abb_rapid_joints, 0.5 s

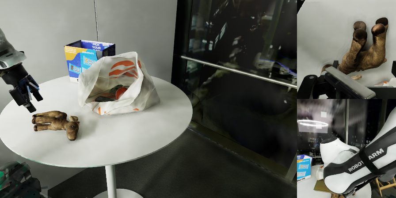R joints -39 -39 83 -144 24 133 77, 368 245 105, 19 -31 -93, 81 59 -3, 88. Camera -59 -393 481, 82 35 -45, 41 -91 3
MoveAbsJ [-39.4,-39.2,83.0,-143.8,24.0,132.8,77.0], vmax, fine, tool0;
g_MoveTo 87.6;

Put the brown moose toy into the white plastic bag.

MoveAbsJ [-42.6,-37.2,87.0,-143.4,26.2,136.2,78.1], vmax, fine, tool0;
